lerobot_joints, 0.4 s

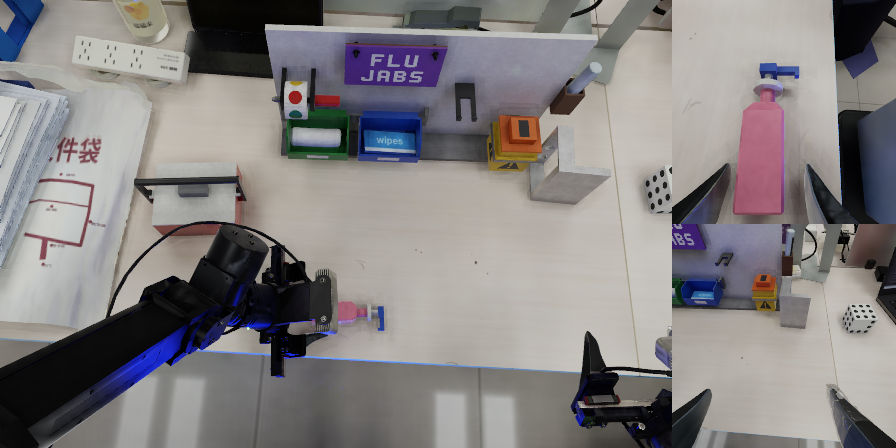R joints -1 25 34 -36 -6 -4, 233 -295 208, 86 7 -50, 9 -100 0, 87. L joints -31 102 48 -5 34 47, 272 36 22, 6 -70 -71, -100 -8 0, 53. Camera 162 13 759, 31 1 -95, 5 -100 1
{"right_j1.pos": -1.3, "right_j2.pos": 25.4, "right_j3.pos": 34.3, "right_j4.pos": -36.5, "right_j5.pos": -6.2, "right_j6.pos": -4.1, "right_grip.pos": 99, "left_j1.pos": -30.9, "left_j2.pos": 101.6, "left_j3.pos": 47.8, "left_j4.pos": -5.1, "left_j5.pos": 34.5, "left_j6.pos": 46.9, "left_grip.pos": 60}

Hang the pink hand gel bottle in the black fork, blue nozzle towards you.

{"right_j1.pos": -1.3, "right_j2.pos": 25.4, "right_j3.pos": 34.3, "right_j4.pos": -36.5, "right_j5.pos": -6.2, "right_j6.pos": -4.1, "right_grip.pos": 100, "left_j1.pos": -30.6, "left_j2.pos": 101.9, "left_j3.pos": 47.7, "left_j4.pos": -4.8, "left_j5.pos": 35.1, "left_j6.pos": 46.9, "left_grip.pos": 16}
